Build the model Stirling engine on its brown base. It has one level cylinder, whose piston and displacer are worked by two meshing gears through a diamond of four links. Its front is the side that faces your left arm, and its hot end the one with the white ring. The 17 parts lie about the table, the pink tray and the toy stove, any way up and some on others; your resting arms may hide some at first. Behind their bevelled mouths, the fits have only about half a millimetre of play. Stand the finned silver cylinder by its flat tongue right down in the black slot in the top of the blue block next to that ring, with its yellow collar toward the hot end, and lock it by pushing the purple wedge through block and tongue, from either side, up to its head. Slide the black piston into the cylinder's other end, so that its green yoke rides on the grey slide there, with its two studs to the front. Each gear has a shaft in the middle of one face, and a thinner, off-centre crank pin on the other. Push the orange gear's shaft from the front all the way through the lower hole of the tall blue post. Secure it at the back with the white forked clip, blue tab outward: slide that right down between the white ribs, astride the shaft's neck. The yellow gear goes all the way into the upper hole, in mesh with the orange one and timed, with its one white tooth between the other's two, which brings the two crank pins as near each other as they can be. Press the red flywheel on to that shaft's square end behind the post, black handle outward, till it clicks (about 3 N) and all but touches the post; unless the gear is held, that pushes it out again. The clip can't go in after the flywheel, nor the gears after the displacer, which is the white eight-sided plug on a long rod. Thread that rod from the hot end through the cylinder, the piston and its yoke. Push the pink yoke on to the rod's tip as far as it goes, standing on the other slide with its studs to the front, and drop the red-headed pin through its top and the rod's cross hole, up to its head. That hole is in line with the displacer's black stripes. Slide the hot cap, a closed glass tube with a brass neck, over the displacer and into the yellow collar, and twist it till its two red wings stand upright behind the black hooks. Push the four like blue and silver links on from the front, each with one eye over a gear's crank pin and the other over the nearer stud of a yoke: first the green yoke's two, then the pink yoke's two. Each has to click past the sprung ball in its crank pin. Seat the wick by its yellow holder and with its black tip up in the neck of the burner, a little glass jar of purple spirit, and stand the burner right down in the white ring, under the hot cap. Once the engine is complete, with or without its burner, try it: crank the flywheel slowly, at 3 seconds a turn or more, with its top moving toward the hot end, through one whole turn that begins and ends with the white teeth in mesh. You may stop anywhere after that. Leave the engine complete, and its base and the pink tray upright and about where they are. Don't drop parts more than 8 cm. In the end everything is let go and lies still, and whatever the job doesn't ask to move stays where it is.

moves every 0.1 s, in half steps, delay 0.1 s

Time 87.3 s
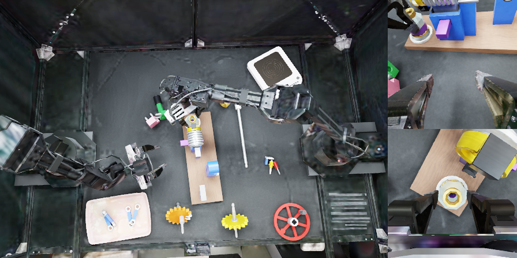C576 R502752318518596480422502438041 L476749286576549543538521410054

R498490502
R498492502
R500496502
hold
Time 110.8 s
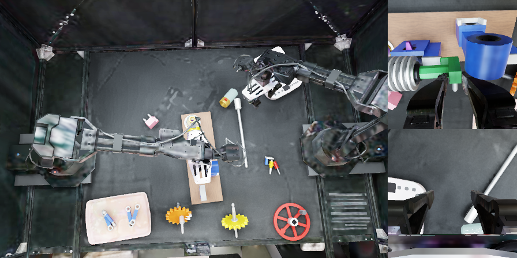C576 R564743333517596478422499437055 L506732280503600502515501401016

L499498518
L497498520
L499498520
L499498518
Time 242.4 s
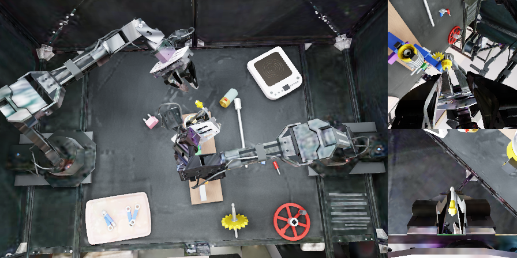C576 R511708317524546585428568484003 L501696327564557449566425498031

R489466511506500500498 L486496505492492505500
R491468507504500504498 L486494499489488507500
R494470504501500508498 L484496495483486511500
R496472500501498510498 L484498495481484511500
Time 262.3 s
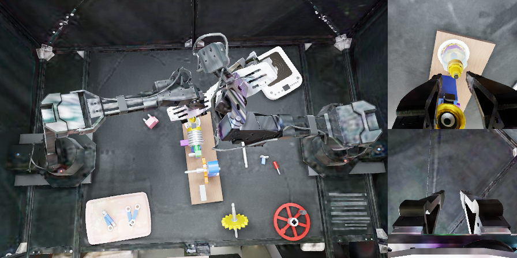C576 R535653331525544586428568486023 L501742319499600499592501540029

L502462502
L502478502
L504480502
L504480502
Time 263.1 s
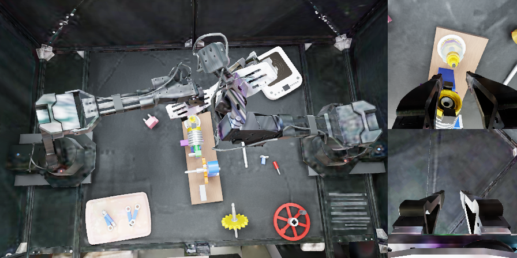C576 R535653331525544586428568486023 L501736319501600499592499540029

hold
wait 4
L521494509503512492493
L543488517505524484493
L553492514507534482500
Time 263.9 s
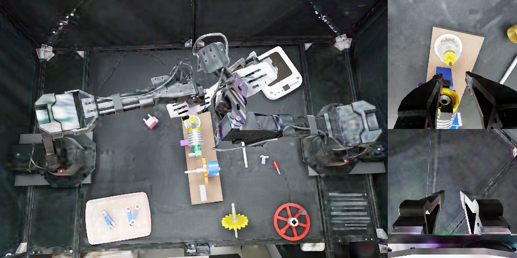C576 R535653331525544586428568486023 L503734320504600501593496536026

L554506504505538484500
L550514497505540486500
L549518491505540488500
L549518487507540488500
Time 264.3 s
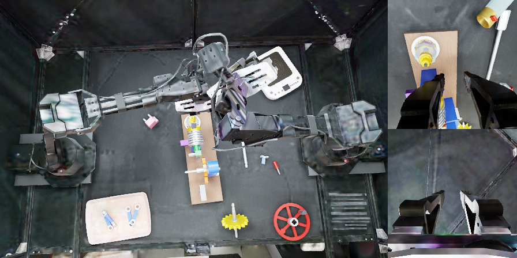C576 R535653331525544586428568486023 L512732321516599502598484513024

L549518485507542488500
L549518483509542489500
L549520483509540489500
L549518483509540489500
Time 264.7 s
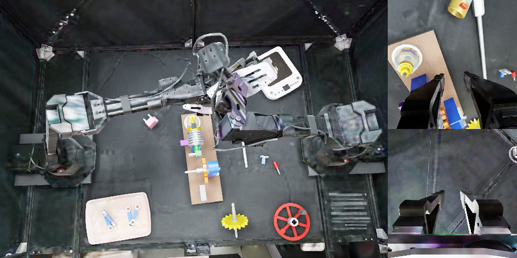C576 R535653331525544586428568486023 L520732319525597502596476487024

L547516481509540489500
L547516479511540487500
L547518479511540487500
L547516479513540487500
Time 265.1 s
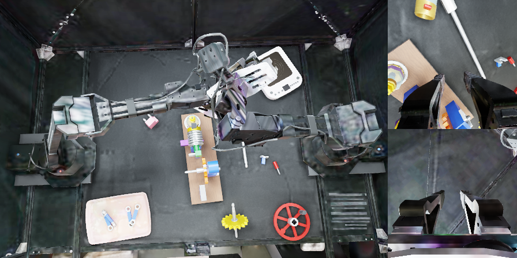C576 R535653331525544586428568486023 L528733317533594502587470462024

L548516477513540487500
L545514479515540487500
L546514477515538487500
L546514475515538487500
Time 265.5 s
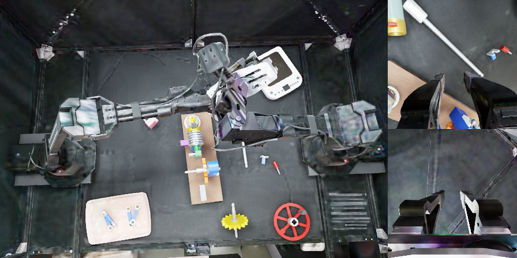C576 R535653331525544586428568486023 L537733313543591501570467437024

L546514475515538485500
L546514475517538485500
L546512477517536485500
L544512475519536485500
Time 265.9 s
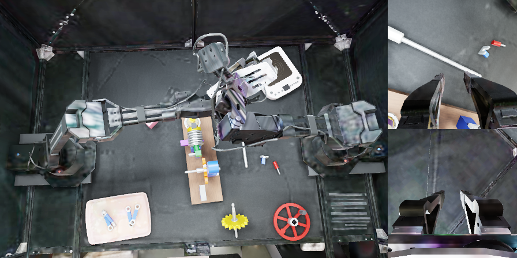C576 R535653331525544586428568486023 L543734310550587499553469421024

L544512475519536485500
L544514473521536485500
L542512475521536483500
L542514475521534483500
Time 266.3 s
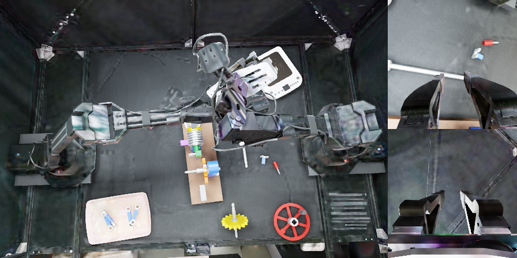C576 R535653331525544586428568486023 L550734306557582498531476408024

L540514473521534483500
L540510473523532483500
L540512473523532483500
L538516472525532486500
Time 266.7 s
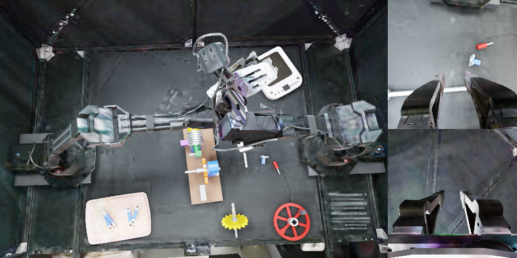C576 R535653331525544586428568486023 L556735302564576497509489401024

L536518472525532486500
L534518472525530484500
L534518472525530484500
L532524470527530486500
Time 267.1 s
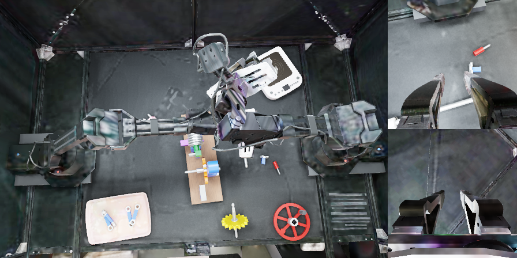C576 R535653331525544586428568486023 L562736298571571496488506401024

L530526470527530486500
L524534468527530488500
L522540463527528488500
L510546469516520495500
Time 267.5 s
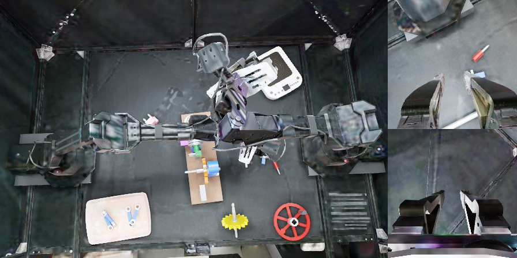C576 R535653331525544586428568486023 L567739294575566494471525408024

L498550474506514500500
L491550479502508504500
L491548483500506506500
L491542485500504506500
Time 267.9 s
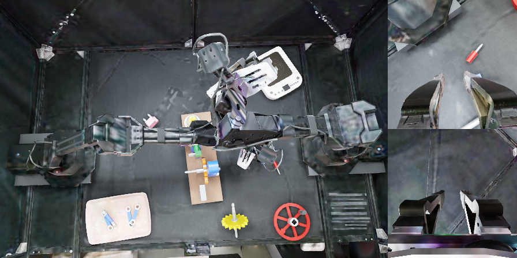C576 R535653331525544586428568486023 L567743290576565491463531412024

L491540485500504506500
L491536485500504504500
L491538485500504504500
L493536488
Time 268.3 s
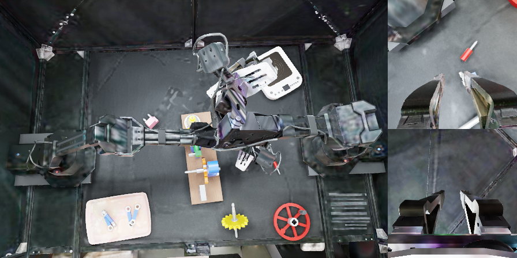C576 R535653331525544586428568486023 L567747288575566489460531414024

L493534491500502506500
L493530491
L492526493
L496520494
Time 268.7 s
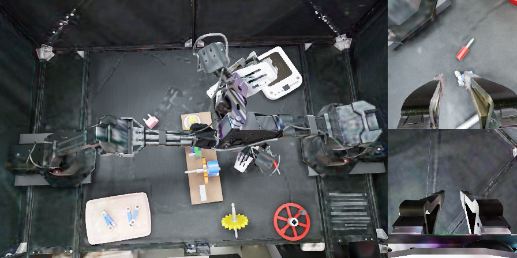C576 R535653331525544586428568486023 L566749287574566489459530414024

L496520496
L496518496
L496514494
L498510498
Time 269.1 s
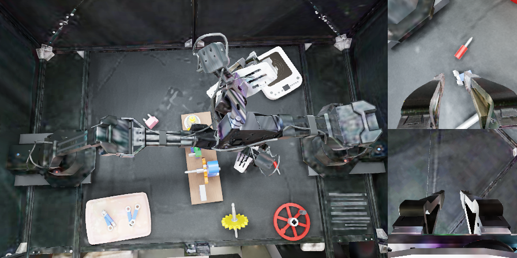C576 R535653331525544586428568486023 L566750287573567488459530414024

L498506500
L498506500
hold
hold
